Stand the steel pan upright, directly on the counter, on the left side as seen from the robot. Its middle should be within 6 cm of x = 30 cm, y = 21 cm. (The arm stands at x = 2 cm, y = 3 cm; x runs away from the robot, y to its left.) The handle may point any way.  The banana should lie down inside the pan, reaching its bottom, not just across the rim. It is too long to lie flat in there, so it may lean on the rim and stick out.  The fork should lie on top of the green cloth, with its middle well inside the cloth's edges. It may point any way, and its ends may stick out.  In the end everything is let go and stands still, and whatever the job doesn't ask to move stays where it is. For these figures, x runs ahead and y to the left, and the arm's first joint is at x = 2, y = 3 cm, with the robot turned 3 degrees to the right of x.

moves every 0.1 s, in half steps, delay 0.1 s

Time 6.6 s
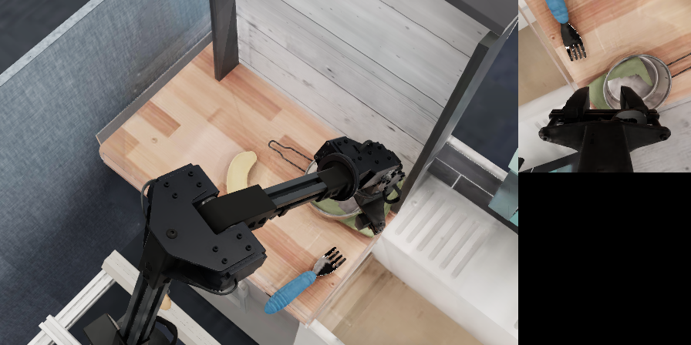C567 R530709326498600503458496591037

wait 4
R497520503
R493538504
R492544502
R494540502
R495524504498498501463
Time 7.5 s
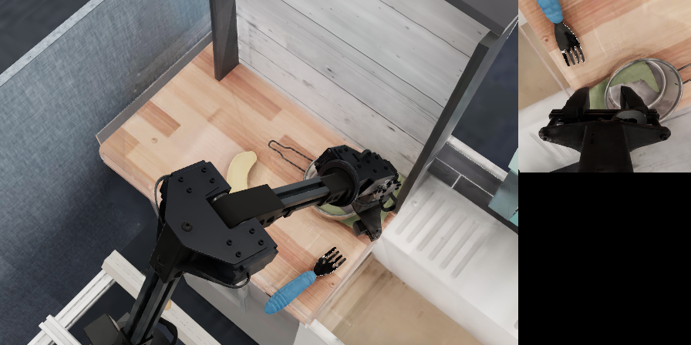C567 R530715326498600503459496591037

R497508503498498501463
R499498502500498500478
R499498502500498500495
R499500502500498500495
R499500502500498500495
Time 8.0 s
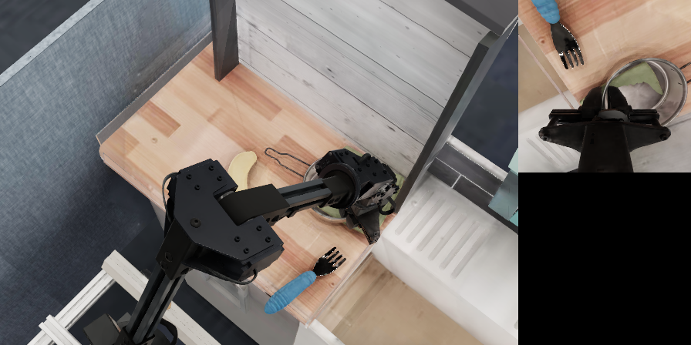C567 R530718326497600503460496591006

R502480501
R507462502
R504446505
R501434510
R501448510
R502474508
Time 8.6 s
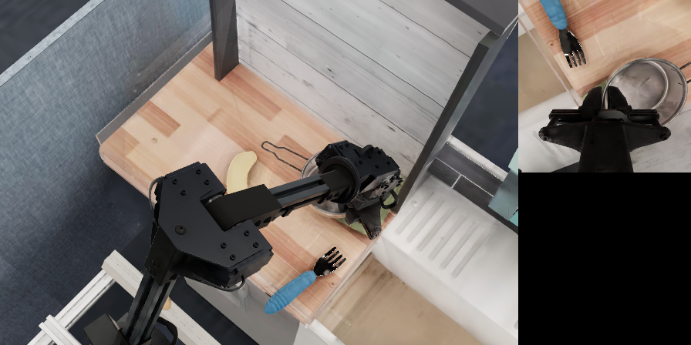C567 R529711326495600502459496591006

R502488506
R502490506
R502490506
R500490506
R501494504
R501496502
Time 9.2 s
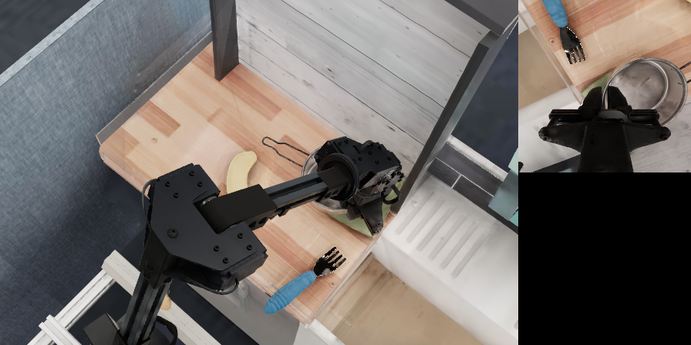C567 R529709326496600503459496591006

R501496502
hold
hold
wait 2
R482498516500488500495
R463496531499476498495
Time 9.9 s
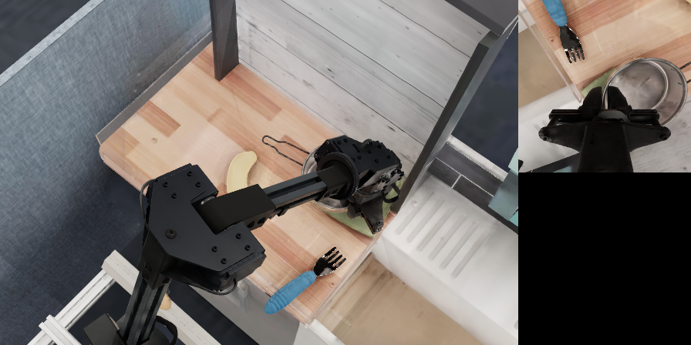C567 R529708327496600503458496591006

R448494544499466498495
R441496546498460501495
R439500542498460501495
R441500542498460501495
R443500539498460501495
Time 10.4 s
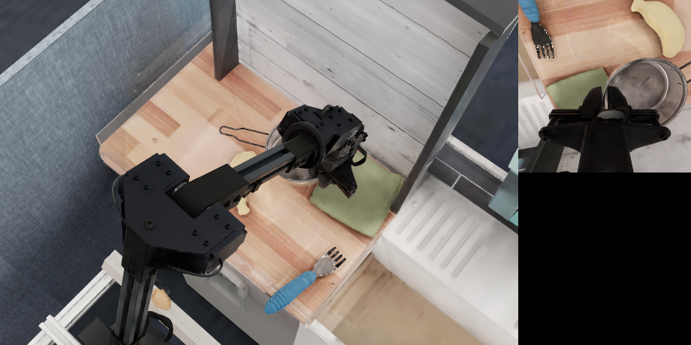C567 R518706338497600503436495577006

R441500540498462501495
R439500542498464501495
R436502544498462501495
R453502532500472500495
R453506532498472501495
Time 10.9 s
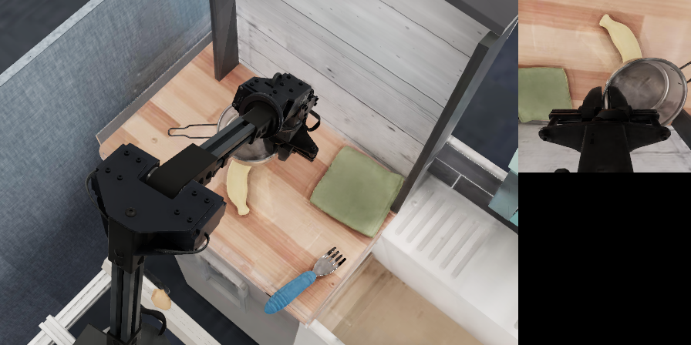C567 R504706347495600501416495555006

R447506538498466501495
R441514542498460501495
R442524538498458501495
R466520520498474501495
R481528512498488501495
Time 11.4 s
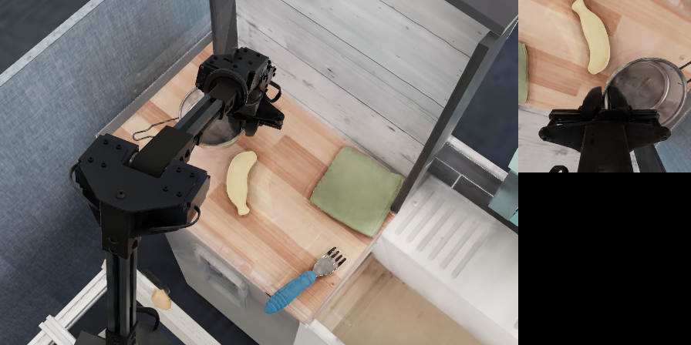C567 R494706355495600501405495531006

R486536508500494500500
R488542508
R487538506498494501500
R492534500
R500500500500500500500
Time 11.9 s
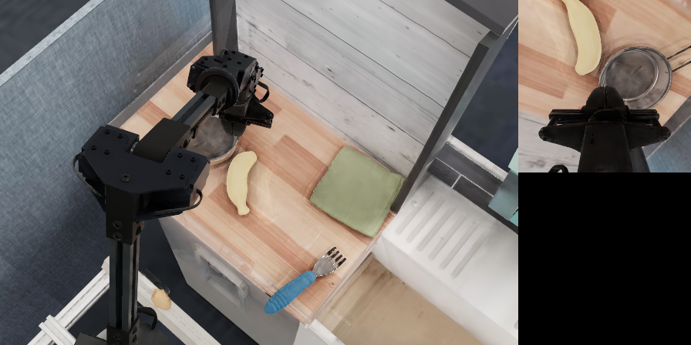C567 R490712358496600500403496525000

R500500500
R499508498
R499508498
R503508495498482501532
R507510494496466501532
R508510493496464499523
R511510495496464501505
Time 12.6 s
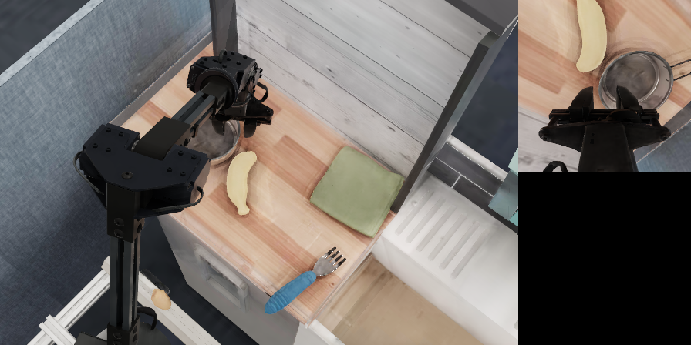C567 R490713358496600500401496512027

R508520493496478501500
R507532494498492501500
R503540495
R503540495
R502530493498500501468
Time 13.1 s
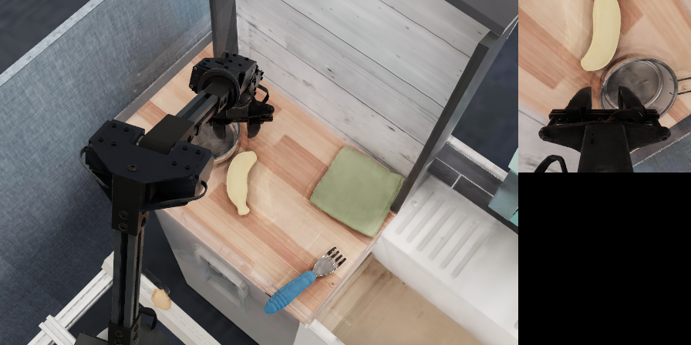C567 R491716359496600499400496495032

R502518493498500501468
R502512493498500501482
R502512493498500501494
R502512493498500501494
R503510495498500501495
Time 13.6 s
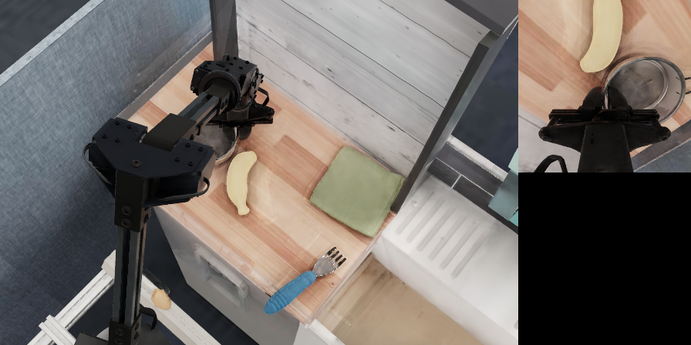C567 R491718359496600499400496494006

R503496497
R500480500
R494468502
R491454505
R493466506
R498476509
R500484506
R500486506
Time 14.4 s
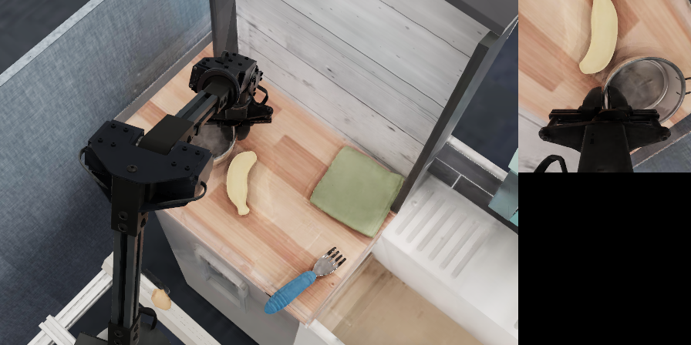C567 R490715358495600496400495494006

R500486506
R500486506
R500488506
R499494502
hold
hold
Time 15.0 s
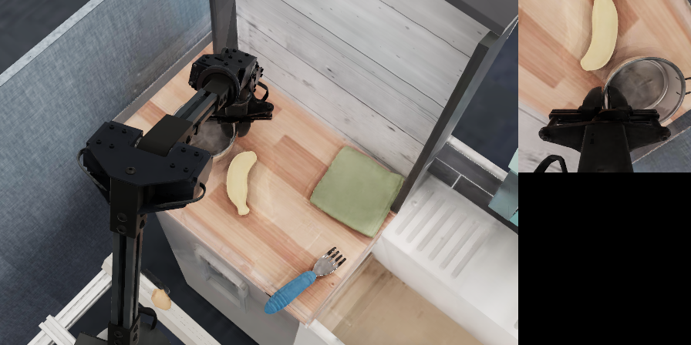C567 R490714358495600497400495494006

hold
R495508497502514499495
R492518494500524500495
R491522492500520500495
R492522494500510500495
R494524493
R494524495500502500495
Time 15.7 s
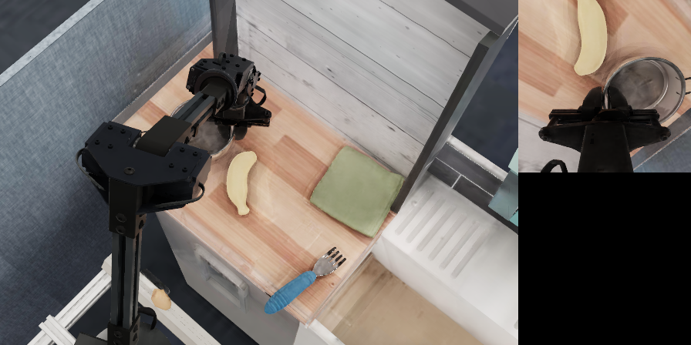C567 R489715358496600499400496508006

R496524495500504500495
R494524493
R494520493
R496514495
R497510497
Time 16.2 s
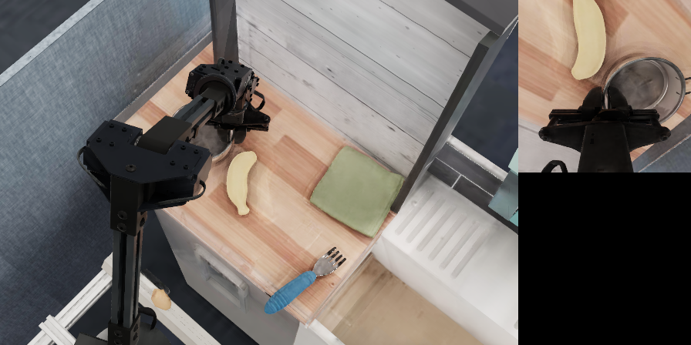C567 R489717358496600499401496509006

R497510497
R497510497
R497510497
R497508497
R498506499
R499506498
R499504498
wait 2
R498504499
hold
R500502500500502500523
R498502501498502501523
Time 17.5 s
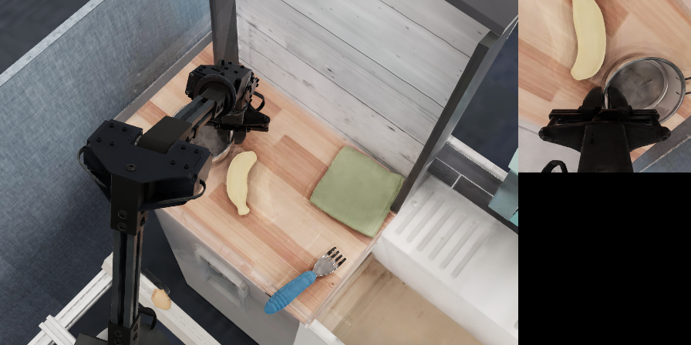C567 R489718358496600500401496510009

R499500496496500501516
R502494499
R503492503
R502494501
R502496501
R502480501
R505462503
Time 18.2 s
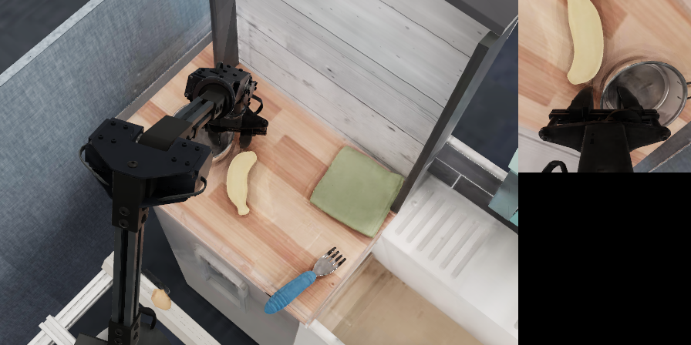C567 R488720357496600498401496510028

R510438491501500498523
R515420481505498496523
R516446460505498494513
R514482446502496493500
R514496448503498495500
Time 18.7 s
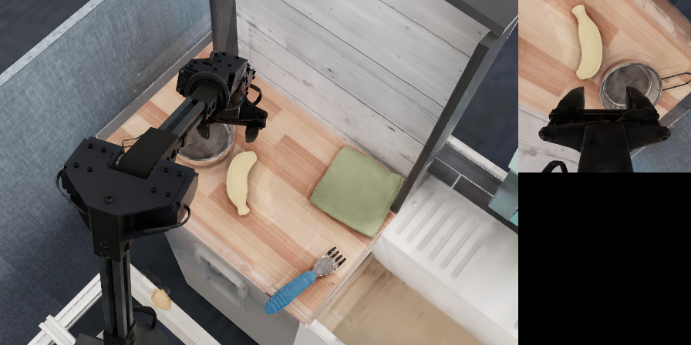C567 R488707352496600498401497509050

R514498461503498495500
R513494473
R510502478
R511508482
R512508484501498498500
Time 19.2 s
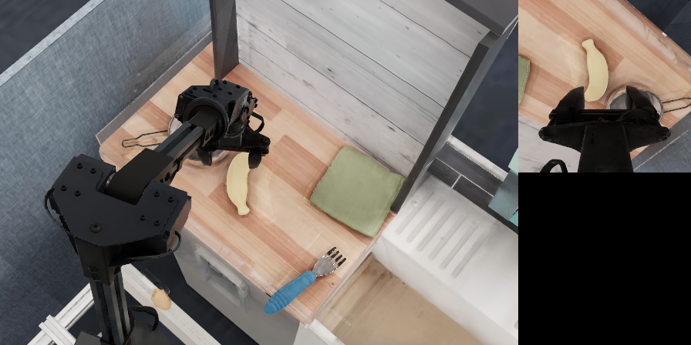C567 R489708344498600497400498509050

R509508487
R509506489
R509508487503498497500
R509506489
R506504492
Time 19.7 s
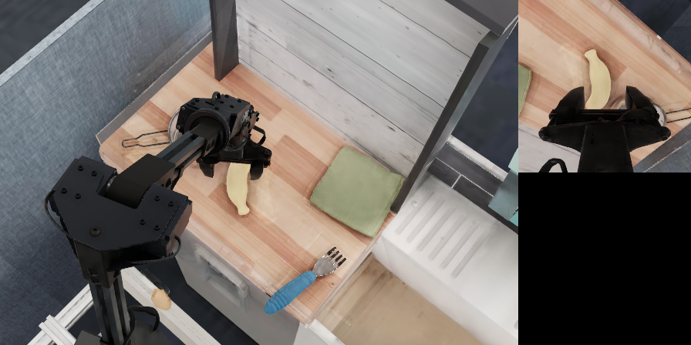C567 R490710340499600498400499508050

R508498500
R508498500
R508498500
R508498500
R506498500
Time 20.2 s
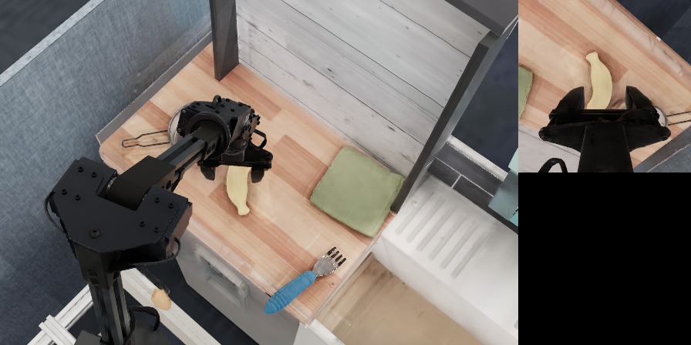C567 R490711340499600498400499508050

hold
hold
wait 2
R498516501
R497530503500498500500
R496540499
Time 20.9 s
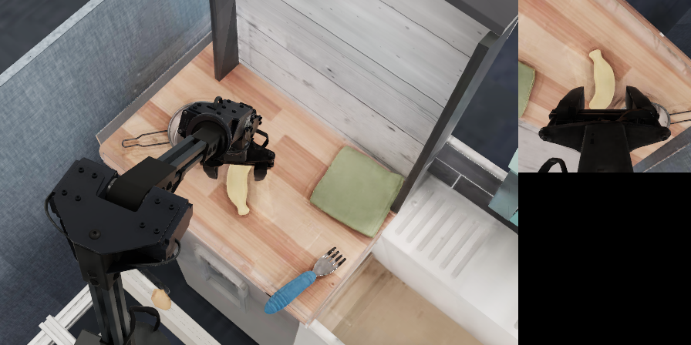C567 R491711341501600501400501508050

R495544497
R495540497
R495534497
R495522497496498501460
R495510497496498501460
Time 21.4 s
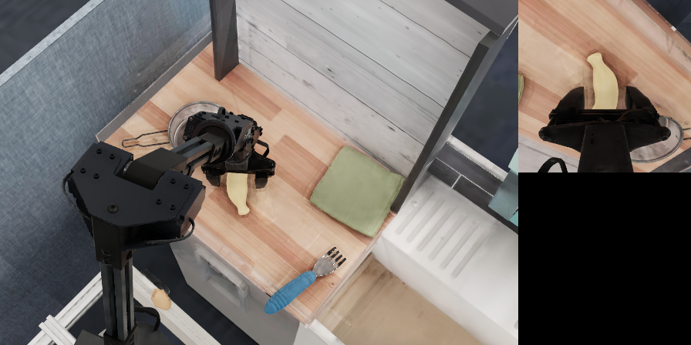C567 R491719341501600501400501507043

R494504500498500501464
R496504499498500501473
R496504499498500501474
R496504499498500501474
R501480502
R506458505
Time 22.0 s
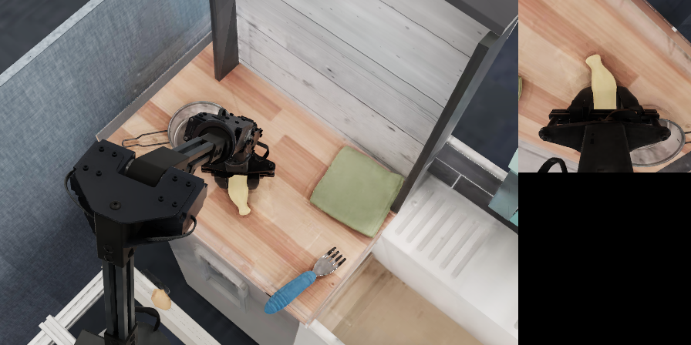C567 R491720340501600500400501507027

R501436510
R499422519
R500448515
R500476508
R497492505
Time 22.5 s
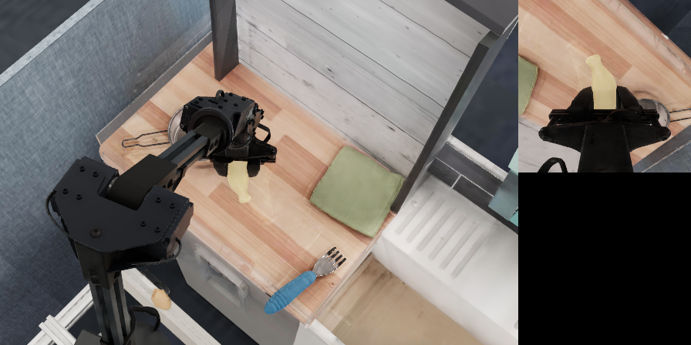C567 R492709341500600498400500506027

R497492503
R497494503
R499496502
R499496502
hold
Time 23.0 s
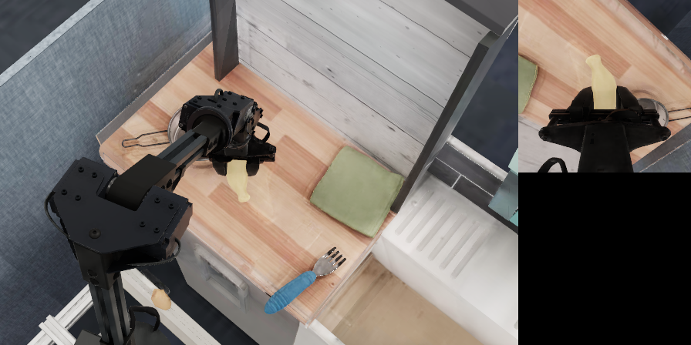C567 R491709341500600498400500506027

hold
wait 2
R484500517491510505490
R470500532479518508490
R459502545475518507490
R453510545469520509490
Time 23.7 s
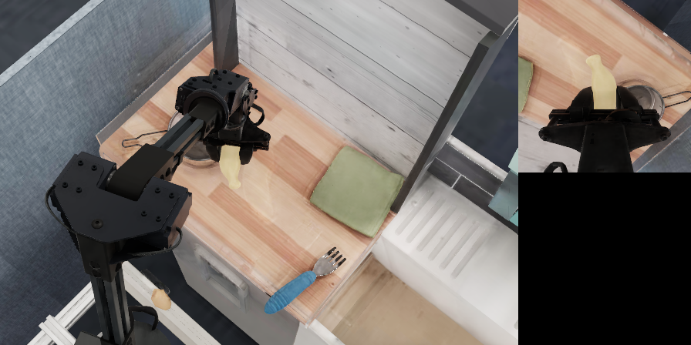C567 R488706346497600491401498517027

R451510545471520508490
R454512542473520506490
R470512527483510505490
R478526517489504505490
R482532509488506503490
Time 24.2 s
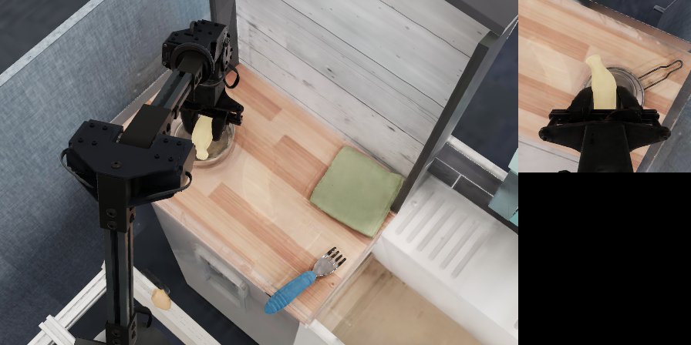C567 R480707354490595471405500531027

R484532509488508503490
R488530503493504504490
R494528500
R495524497
R497522497
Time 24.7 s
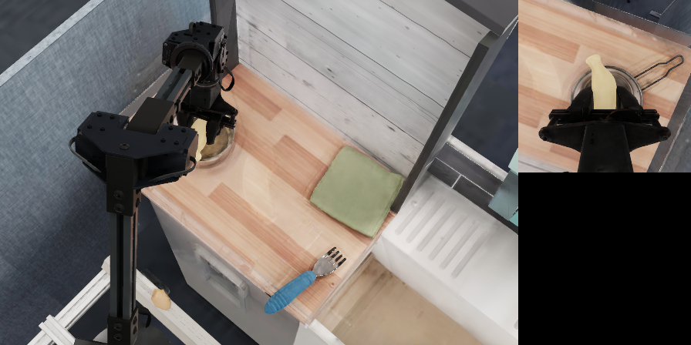C567 R477712355488593466406501534027

R498522499
R497526497
R494524495
R497516497
R497512497
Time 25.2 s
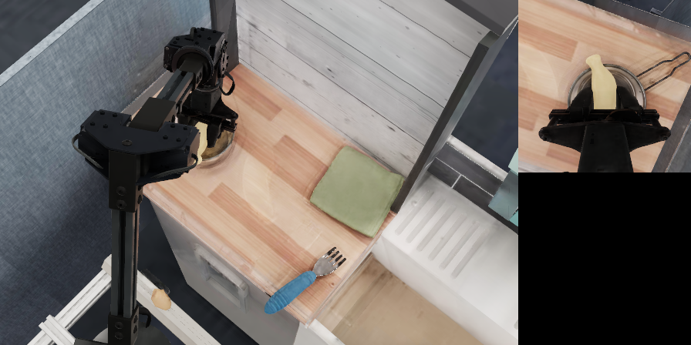C567 R477715356488593466406501535027

R497510497
R497510497
R498510499
R498510499
R498506499
R498504499
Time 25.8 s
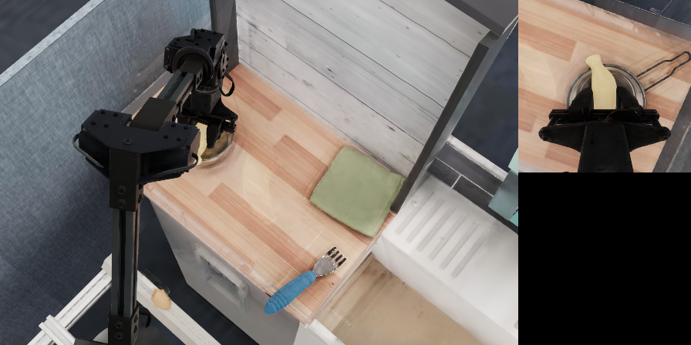C567 R477716356488594467406500535027

R499504496
R498504499
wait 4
R499500498500500500514
R499500498500500500511
R499502498500500500508
R503494503
R501494504
